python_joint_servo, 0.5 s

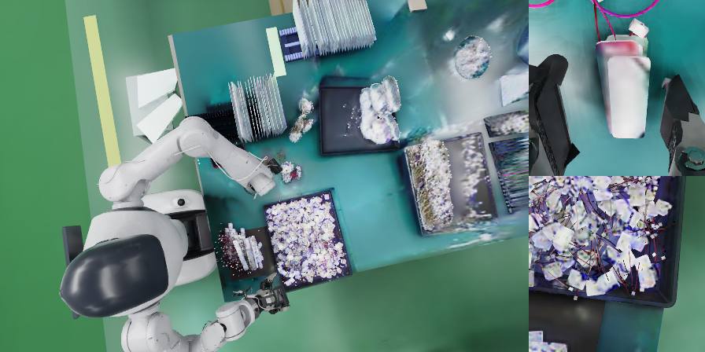R joints -70 -50 83 -135 -56 24 80, 453 -238 212, 79 13 -61, 16 -99 0, 121. L joints -22 -67 49 -83 -89 48 -18, 440 193 15, -2 4 -100, 49 -87 -5, 45. Camera 440 71 1373, 2 12 -99, 98 -19 0
right.servo_j([-1.219, -0.873, 1.447, -2.351, -0.984, 0.425, 1.390])
right.gripper.move(0.121)
left.servo_j([-0.389, -1.168, 0.855, -1.451, -1.559, 0.841, -0.316])
left.gripper.move(0.045)

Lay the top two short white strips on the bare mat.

left.servo_j([-0.450, -1.230, 0.946, -1.445, -1.648, 0.779, -0.329])
left.gripper.move(0.030)
